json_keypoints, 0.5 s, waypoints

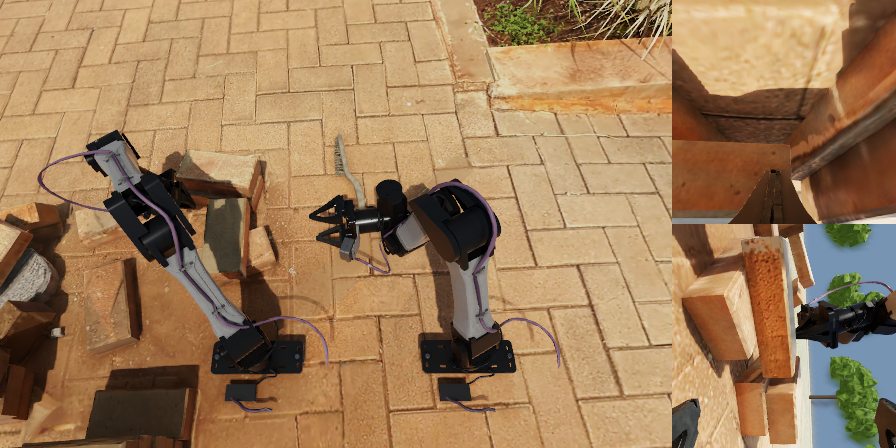R 280 96 114, -8 99 -9, 7 9 99, 90. L 353 416 99, 9 -46 -88, 99 16 2, 0. Camera -170 34 966, 47 2 -88, 0 -100 -2
{"right": {"points": [290.2, -22.7, 124.0, 276.2, 91.5, 59.4, 284.2, 101.5, 168.2]}, "left": {"points": [342.6, 471.5, 204.7, 363.2, 417.8, 98.9, 343.5, 414.6, 98.6]}}

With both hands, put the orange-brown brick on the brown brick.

{"right": {"points": [293.1, -6.0, 100.6, 273.7, 106.2, 33.8, 275.4, 117.8, 142.8]}, "left": {"points": [341.7, 467.7, 194.2, 359.1, 409.5, 90.2, 339.4, 406.1, 90.7]}}
